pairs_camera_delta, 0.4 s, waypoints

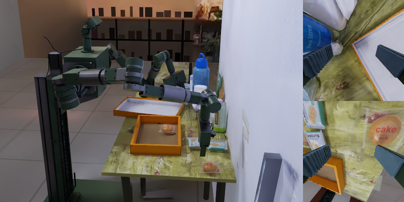R 226 205 1596, 1 81 59, -3 59 -81, 86. L 184 -31 2286, 32 91 26, -72 41 -56, 86. Camera 835, 0 -94 -34

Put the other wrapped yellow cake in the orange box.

R: position x=+32 y=+33 z=-67 | L: position x=+0 y=+0 z=+0 rotation rx=+0.0 ry=-0.1 rz=+0.0
